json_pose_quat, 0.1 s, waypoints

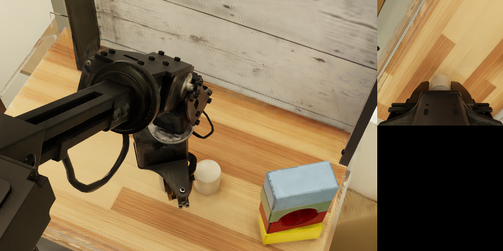R 255 -7 63, 1 0 -100, 82 58 1, 28. Camera 7 -129 604, 48 21 -85, 40 -92 0
{"arm": {"position": [0.255, -0.007, 0.063], "rotation": [0.005, 0.459, 0.888, 0.004], "gripper": 0.028}}

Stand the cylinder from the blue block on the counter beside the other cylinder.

{"arm": {"position": [0.259, 0.000, 0.029], "rotation": [-0.003, 0.450, 0.893, -0.003], "gripper": 0.018}}
